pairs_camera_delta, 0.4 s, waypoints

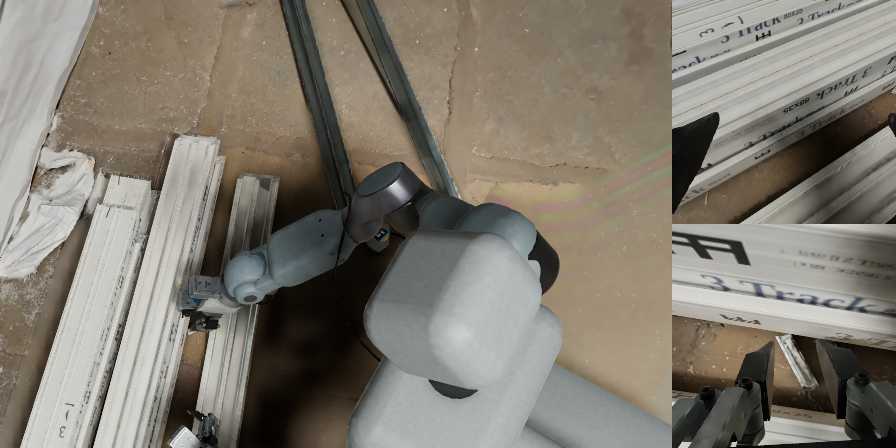R -321 222 1875, -50 39 77, -7 -91 41, 29. L -318 395 1589, -64 -22 74, 62 -71 33, 101. Camera 1836, 0 -42 -91

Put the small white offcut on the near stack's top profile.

R: position x=-1 y=+14 z=+28 rotation rx=+0.0 ry=-0.1 rz=-0.2 grip=-1
